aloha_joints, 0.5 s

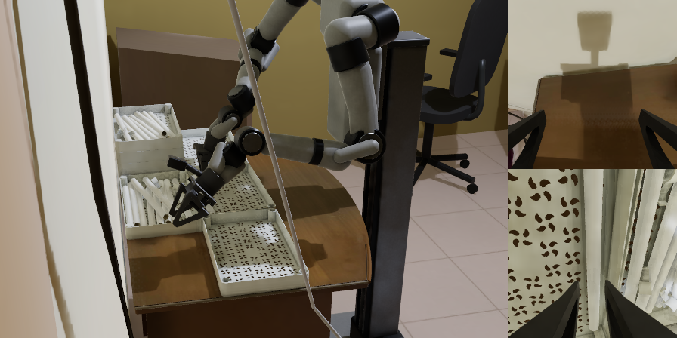R joints -31 34 -73 -108 -29 62 -45, 427 -64 63, 22 1 -97, 97 6 22, 24. L joints 14 18 3 -122 1 56 -1, 551 279 128, 75 13 -65, -1 -98 -20, 89. Torso joints 720. Base. Camera 681 1656 834, -20 -90 -39, -98 22 0
[0.246, 0.318, 0.055, -2.137, 0.022, 0.970, -0.024, 0.99, -0.539, 0.593, -1.278, -1.886, -0.512, 1.083, -0.779, 0.27, 0.720, 0.000, 0.000, 0.000]

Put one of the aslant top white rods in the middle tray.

[0.246, 0.318, 0.055, -2.137, 0.022, 0.970, -0.024, 0.99, -0.524, 0.590, -1.273, -1.870, -0.514, 1.072, -0.771, 0.28, 0.720, 0.000, 0.000, 0.000]
